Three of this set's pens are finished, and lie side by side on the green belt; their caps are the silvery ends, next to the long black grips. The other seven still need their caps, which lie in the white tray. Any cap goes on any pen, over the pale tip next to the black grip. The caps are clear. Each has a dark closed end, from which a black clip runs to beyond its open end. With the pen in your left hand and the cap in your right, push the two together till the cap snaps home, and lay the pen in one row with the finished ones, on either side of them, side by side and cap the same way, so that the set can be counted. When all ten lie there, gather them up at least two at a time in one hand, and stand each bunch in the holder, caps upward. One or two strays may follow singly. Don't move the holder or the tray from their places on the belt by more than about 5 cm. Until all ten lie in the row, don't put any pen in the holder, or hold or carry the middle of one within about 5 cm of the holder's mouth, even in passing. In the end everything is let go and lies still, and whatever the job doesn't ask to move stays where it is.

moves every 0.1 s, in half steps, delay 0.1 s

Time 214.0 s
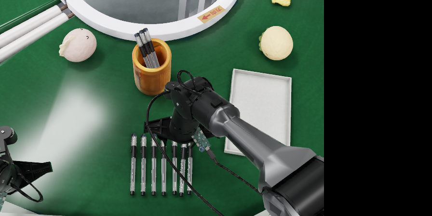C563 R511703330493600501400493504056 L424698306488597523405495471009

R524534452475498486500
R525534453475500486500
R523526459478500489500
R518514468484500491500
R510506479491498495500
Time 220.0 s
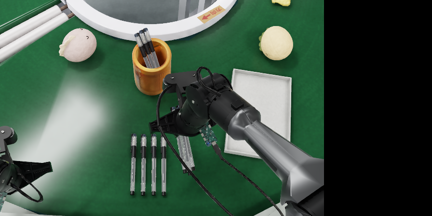C563 R512692334484598514404487476026 L424698306488597523405495471009

R481436547535490515500
R485454535525494511500
R489468525518496507500
R490474521513498506500
R490476518513498506500
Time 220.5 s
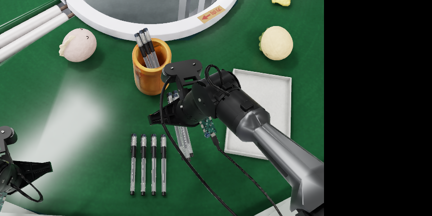C563 R510686339478595524406486469026 L424698306488597523405495471009

R490476518513498506500
R490476518513498506500
R493480515510498504500
R495486509506498502500
R498492506
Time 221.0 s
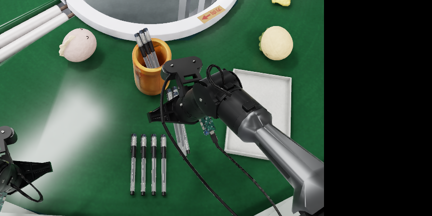C563 R509684340476593527406485468023 L424698306488597523405495471009

R498492506504500501506
R498494506
R497496503
R499498502500500500506
hold
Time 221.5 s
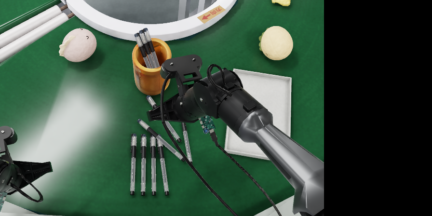C563 R509683341475592529407485467019 L424698306488597523405495471009

hold
R501504498498500499506
R501504498
R501504498
R500504497499500502506
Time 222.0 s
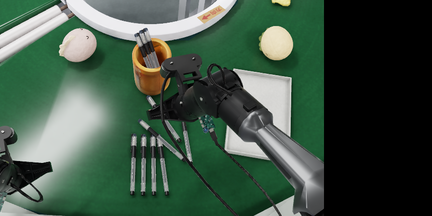C563 R509682341475592530407485467013 L424698306488597523405495471009

hold
hold
R501502498498500499506
hold
hold
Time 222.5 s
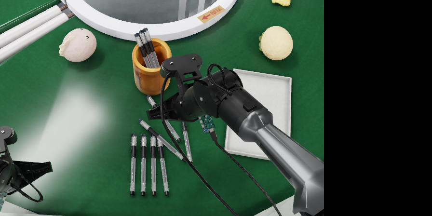C563 R509682341475592530407485467008 L424698306488597523405495471009

R501502498500500500506
hold
hold
R501502498500500500506
hold
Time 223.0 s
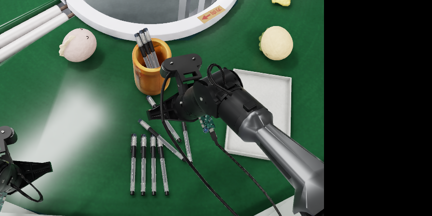C563 R509682341475592530407485467003 L424698306488597523405495471009

hold
R500500500500500500506
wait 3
R495522509500494494524
R491546516501488490524
R486570522499480486514
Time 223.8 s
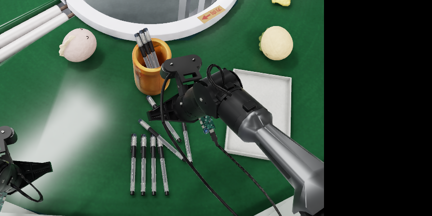C563 R509684341476593528407486466016 L424698306488597523405495471009

R483576525500476484500
R482566524502476486500
R483552520503478487500
R484540515504482490500
R487532512504484493500
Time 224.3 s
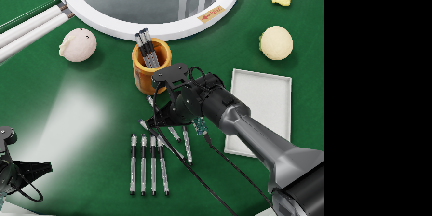C563 R508699345481595524411494455023 L424698306488597523405495471009

R488526508502486494500
R489518506504488495500
R489514506503490497500
R490512505501492496500
R490514505501492496500
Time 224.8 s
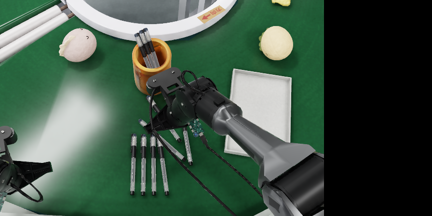C563 R507704346482596523414496449023 L424698306488597523405495471009

R490514505501492496500
R492512503501490496500
R490506502503492497500
R490500502503494497500
R492498501
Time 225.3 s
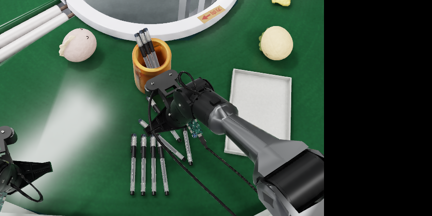C563 R507707346483596522415498447023 L424698306488597523405495471009

R493498502
R493496502
R494496500
R496496499
hold
